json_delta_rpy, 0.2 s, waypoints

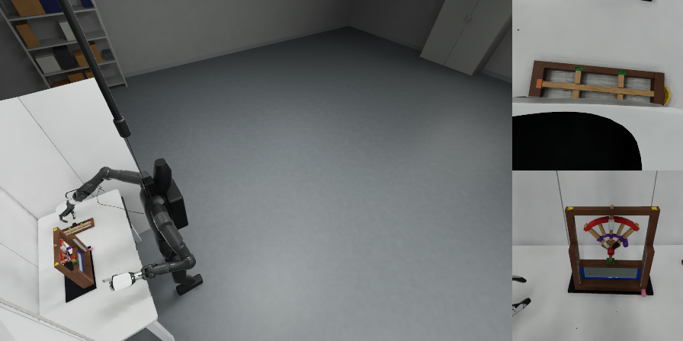R 588 -399 93, 0 45 -89, 100 8 4, 34, tips -60 125 174, -54 182 167, -41 122 106, -58 127 97, -85 124 93. L 404 264 171, 66 -61 -44, 69 26 67, 46, tips -5 119 188, -5 185 181, 5 124 115, 24 130 113, 45 130 116. Camera -29 1224 1692, -37 -59 -72, -84 53 0

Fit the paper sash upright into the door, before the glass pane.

{"right": {"position": {"x": 0.2, "y": -3.2, "z": -10.6}, "rotation": {"roll": 1.5, "pitch": 1.0, "yaw": -1.9}, "grip": 0.44, "thumb": {"thumb_x": 0.0, "thumb_y": 0.1, "thumb_z": 0.0}, "index": {"index_x": 0.0, "index_y": -0.1, "index_z": 0.0}}, "left": {"position": {"x": 0.0, "y": 0.0, "z": -0.1}, "grip": 0.53, "thumb": {"thumb_x": -0.1, "thumb_y": 0.7, "thumb_z": -0.1}, "index": {"index_x": 0.0, "index_y": -0.6, "index_z": 0.0}}}
